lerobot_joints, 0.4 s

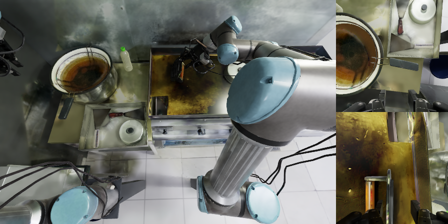R joints 82 -62 93 -121 -53 0, 664 -100 288, 7 60 -80, 11 79 60, 49. L joints 107 -82 84 -93 -89 -81, 491 598 469, 0 2 -100, -99 -13 -1, 40. Camera 89 2 922, 40 -1 -91, -2 -100 0
{"right_j1.pos": 82.4, "right_j2.pos": -62.2, "right_j3.pos": 93.4, "right_j4.pos": -120.6, "right_j5.pos": -53.1, "right_j6.pos": 0.0, "right_grip.pos": 56, "left_j1.pos": 107.0, "left_j2.pos": -82.1, "left_j3.pos": 84.4, "left_j4.pos": -93.1, "left_j5.pos": -89.0, "left_j6.pos": -80.6, "left_grip.pos": 46}

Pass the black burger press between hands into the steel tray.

{"right_j1.pos": 81.3, "right_j2.pos": -57.9, "right_j3.pos": 90.1, "right_j4.pos": -120.8, "right_j5.pos": -51.1, "right_j6.pos": -0.9, "right_grip.pos": 55, "left_j1.pos": 107.0, "left_j2.pos": -82.1, "left_j3.pos": 84.4, "left_j4.pos": -93.1, "left_j5.pos": -89.0, "left_j6.pos": -80.6, "left_grip.pos": 45}
